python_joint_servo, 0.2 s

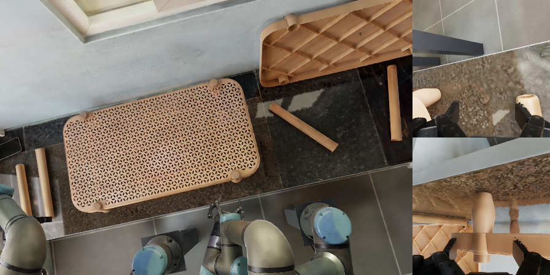R joints 171 -56 130 -125 -154 131, 161 5 117, 84 -42 -35, 43 90 -3, 76. L joints 147 -47 83 -94 -104 71, 242 815 97, -9 -57 -82, 14 81 -57, 75. Camera 140 -49 1546, 20 7 -98, -21 -97 -11
right.servo_j([2.978, -0.984, 2.267, -2.179, -2.682, 2.279])
right.gripper.move(0.076)
left.servo_j([2.562, -0.815, 1.454, -1.638, -1.819, 1.248])
left.gripper.move(0.075)

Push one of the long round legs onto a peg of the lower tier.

left.servo_j([2.484, -0.726, 1.294, -1.592, -1.632, 1.045])
left.gripper.move(0.076)
